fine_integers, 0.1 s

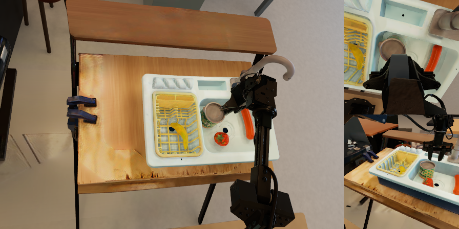R 387 -121 100, 0 0 -100, 26 -96 0, 23. Camera 141 253 738, 32 -29 -90, -8 -96 28
38692,-12068,9987,31088,4185,-33,2343

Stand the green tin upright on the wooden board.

40055,-12164,8430,31172,4383,-288,2214
